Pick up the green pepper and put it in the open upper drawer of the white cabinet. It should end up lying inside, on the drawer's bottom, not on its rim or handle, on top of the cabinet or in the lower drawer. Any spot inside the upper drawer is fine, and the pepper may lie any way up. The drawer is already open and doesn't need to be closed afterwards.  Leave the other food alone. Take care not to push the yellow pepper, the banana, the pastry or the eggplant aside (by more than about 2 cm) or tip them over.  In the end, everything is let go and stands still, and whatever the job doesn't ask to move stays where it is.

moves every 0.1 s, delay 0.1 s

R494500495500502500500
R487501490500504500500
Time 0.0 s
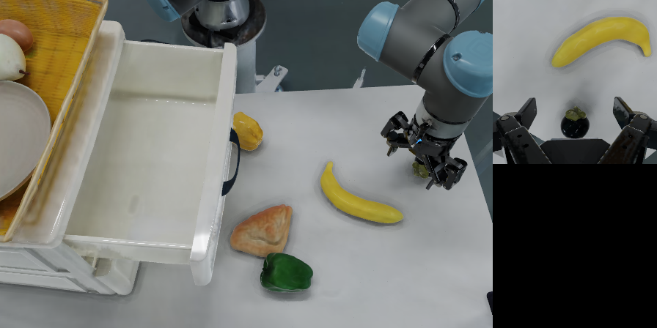C562 R572686343503600500563498423088

R472502478500510501500
R459503468500516502500
R446505458499524504500
R436506451499531505500
R431507447499536505500
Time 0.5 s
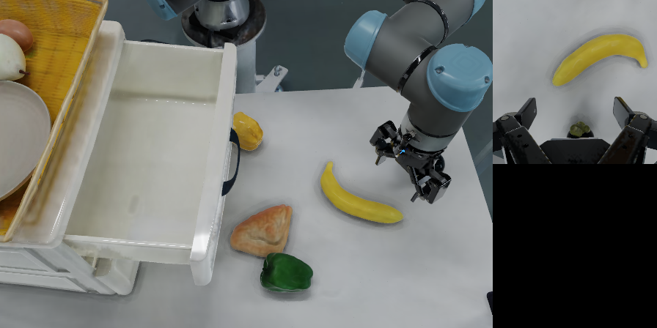C562 R560687333501600499548499412088

R429508446499540505500
R428509445499542505500
R427510445499543506500
R426512444499542506500
R425513444499542506500
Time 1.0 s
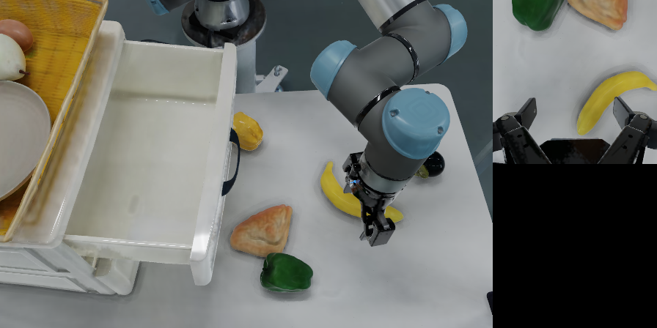C562 R541689319495600499511499401088

R427517446499537505500
R429520448499533505500
R442523458499523503500
R454525468500515502500
R470519480500509501500
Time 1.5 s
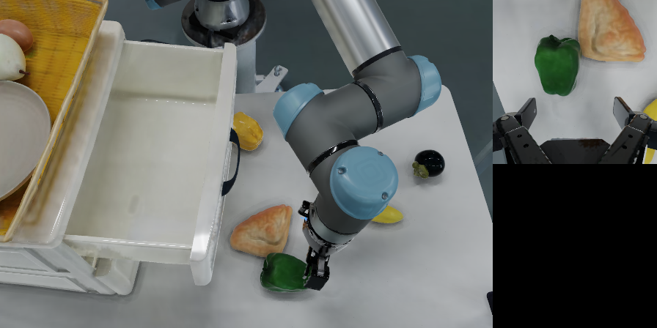C562 R521694304490600500478498402088

R482514488500504501500
R490508493
R495504496
R497502498
R498501498
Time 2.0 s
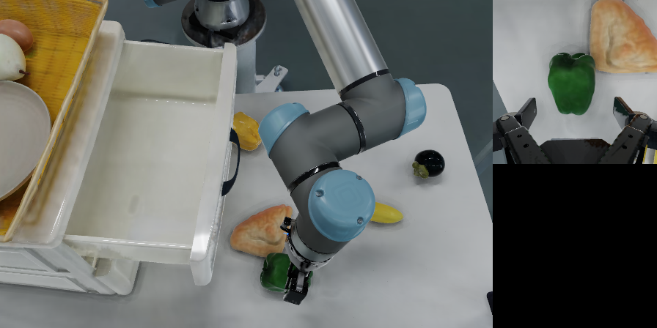C562 R517698301490599501475498403088

hold
hold
hold
hold
hold
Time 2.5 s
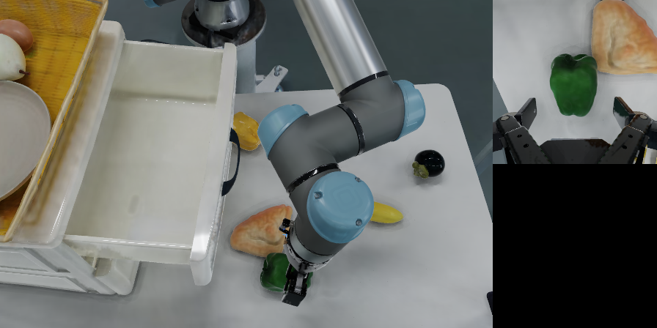C562 R516698300490599500475498403088

hold
R500510501
R499520501
R497534501
R495545502
R495546502
R495544502
R496532502
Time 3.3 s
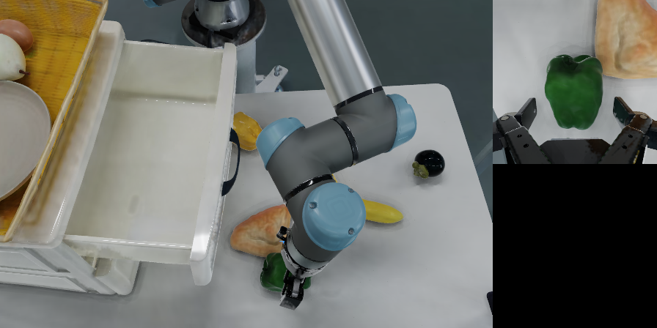C562 R516708301490599500475498403088

R497521502
R498512501
R499507501
R499503501
hold
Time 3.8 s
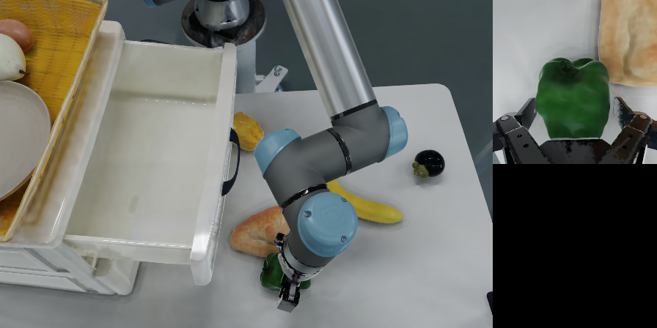C562 R515714301490599500475498403088

hold
hold
R501498500
R501498500
R501498500
R501498499
R501498499
R501498499
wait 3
R501499500500500500460
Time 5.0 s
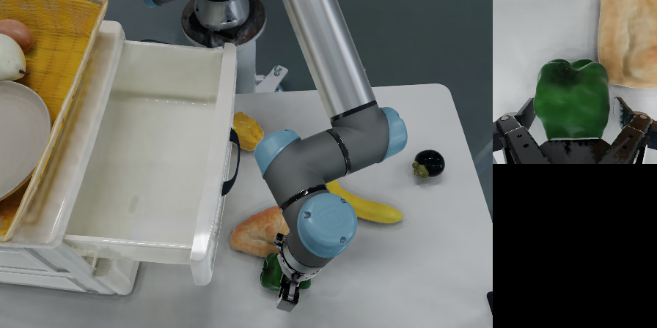C562 R515714301489599501475498403088

R501499500500500500460
R500499500500500500460
hold
R500499500500500500460
R500500500500500500460
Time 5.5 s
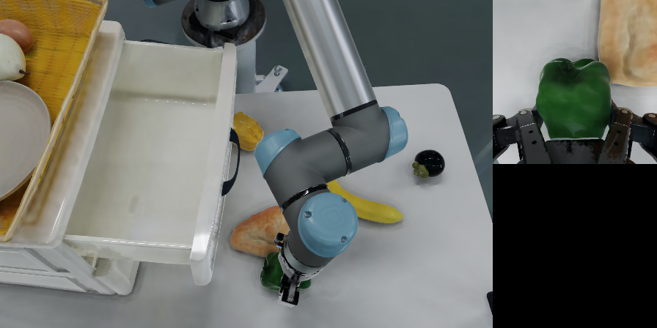C562 R515714301490599501475498403065

R500492500500500500460
R501484500500500500460
R504464500500500500460
R506447499
R506445499
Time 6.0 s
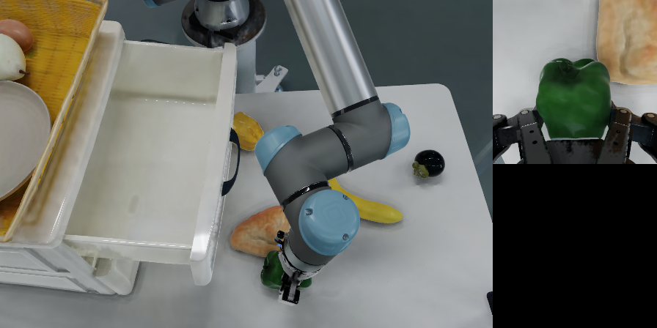C562 R516707301489599501475498403065

R506447499
R504462500
R503475500
R501486500
R501493500
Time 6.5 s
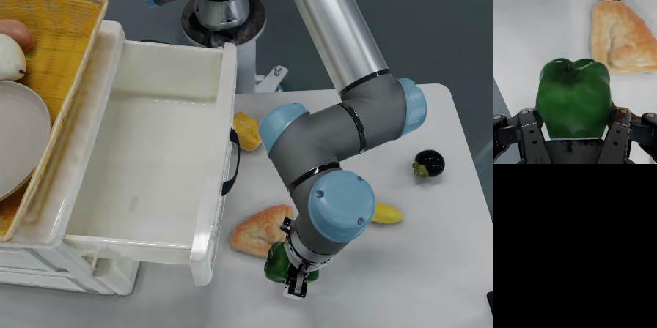C562 R517696301489599501475498403065

R500497500
hold
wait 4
R500492500
R500483500
R499462501500500499490
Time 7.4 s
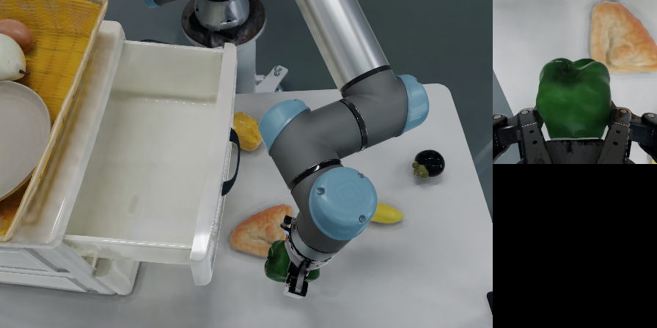C562 R517694301489599501475498403065

R498444501
R495423503500500498490
R492408505
R486398507500500497490
R483392510
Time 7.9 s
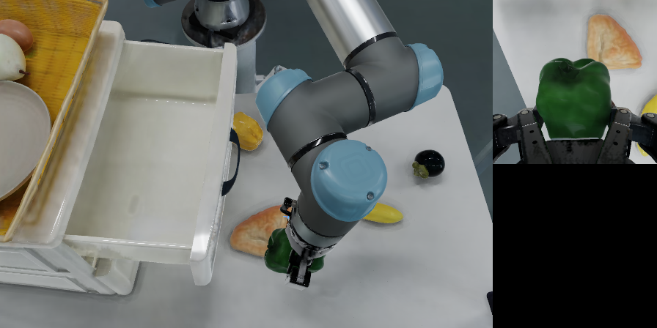C562 R516674301491600501475498403065

R477391513500500497490
R473390516500500497490
R467392520500500497490
R462394523500500497490
R454399528499500496490
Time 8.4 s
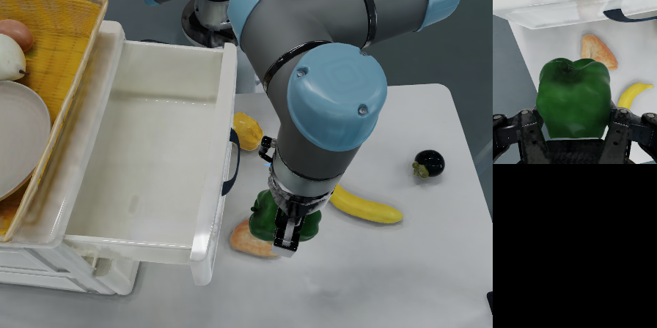C562 R509641305494600501475499403065

R448403531499500496490
R438414537499500496490
R430423542500500497490
R423447546
R418468549500501498490
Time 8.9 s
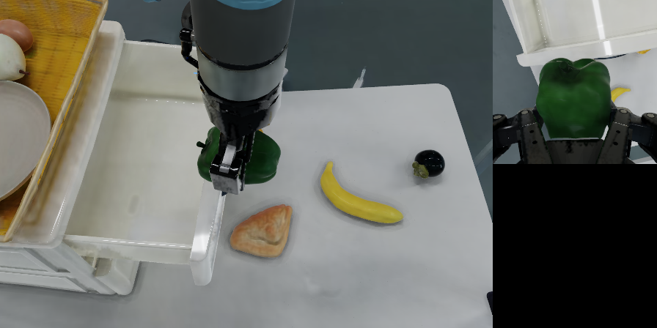C562 R489613317498600500475499403065

R420503548
R423533546500500498490
R435562539
R445582533
R458597526
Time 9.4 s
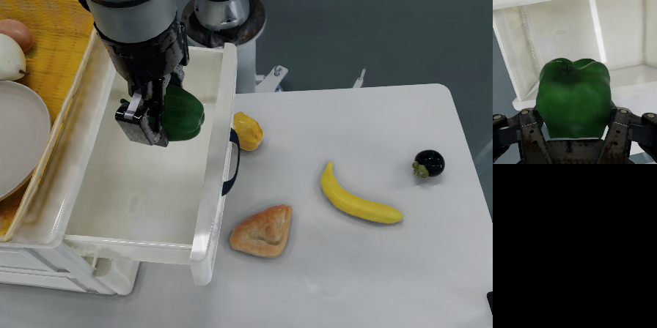C562 R468623329500600500474500403065

R468606520
R477609515
R484609511
R489597508
R493584506
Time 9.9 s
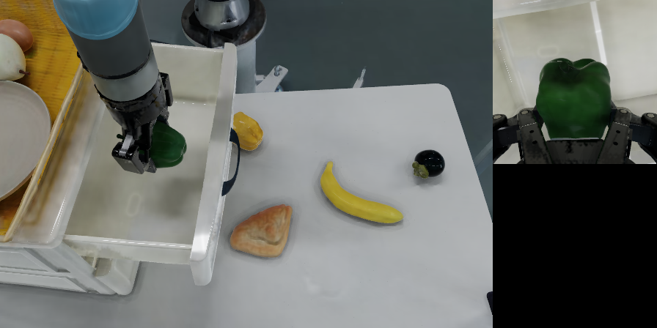C562 R461651333500600499475499403065

R496567504
R497555502
R498538501
R498525501
R499515501
